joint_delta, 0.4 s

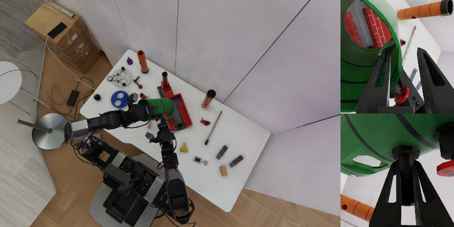R joints 44 110 -58 -31 0 -97, 361 17 273, 68 65 -34, 15 33 93, 14. L joints -41 104 -91 28 18 -78, 367 78 333, 74 -24 -62, 39 -61 69, 30. Camera 165 -159 1323, 22 14 -97, 53 -85 0

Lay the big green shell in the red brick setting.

R500500500500500500486 L505511506487495504499
